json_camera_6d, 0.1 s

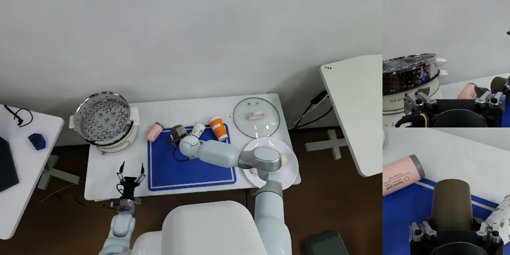R -63 59 1377, -19 -8 98, 90 -40 15, 74. L -287 174 1176, 3 -85 53, 99 9 9, 90. Camera 1313, -1 -42 -91
{"right": {"position": [-0.063, 0.059, 1.377], "rotation": [-0.381, -0.912, -0.151, 0.904, -0.402, 0.145], "gripper": 0.074}, "left": {"position": [-0.287, 0.174, 1.176], "rotation": [0.123, -0.527, -0.841, 0.992, 0.089, 0.090], "gripper": 0.090}}

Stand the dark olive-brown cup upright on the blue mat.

{"right": {"position": [-0.059, 0.119, 1.351], "rotation": [-0.383, -0.912, -0.146, 0.901, -0.403, 0.158], "gripper": 0.063}, "left": {"position": [-0.267, 0.162, 1.177], "rotation": [0.067, -0.577, -0.814, 0.985, 0.170, -0.039], "gripper": 0.090}}
